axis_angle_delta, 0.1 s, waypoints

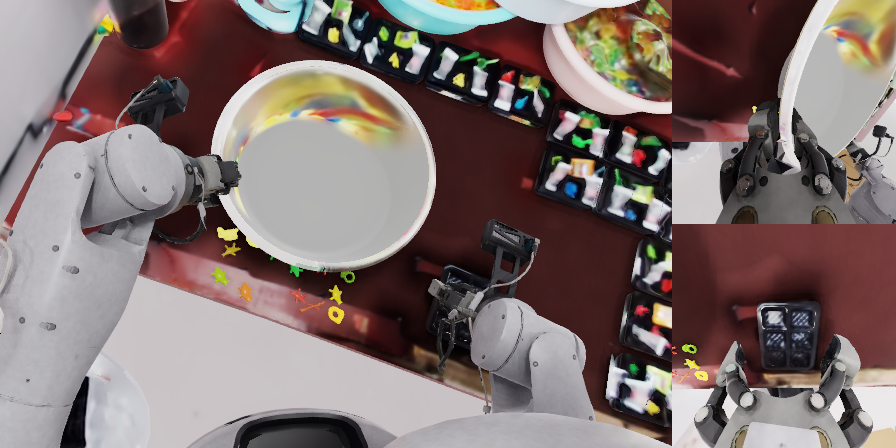R 283 -184 41, 38 -17 -91, -41 -91 0, 111. L 437 170 121, 33 -46 -82, 13 -84 52, 7. Camera 151 193 854, 29 -21 -93, -6 -98 20

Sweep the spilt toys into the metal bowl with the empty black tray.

right position: -0.1 -0.7 -2.8; rotation: -0.86 0.31 -0.40 0.4; gripper: 10.5
left position: -7.3 5.1 -0.2; rotation: 0.93 -0.37 0.01 0.6; gripper: 0.0
